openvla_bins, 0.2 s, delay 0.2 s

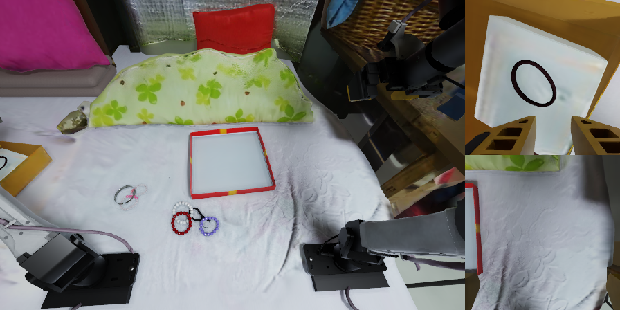R 325 -136 430, -5 17 98, 100 -4 6, 94. L -716 -4 551, -5 60 79, 100 -3 9, 24. Camera 556, 3 -61 -79

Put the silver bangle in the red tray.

128 128 128 128 128 128 255 130 128 128 128 129 129 69
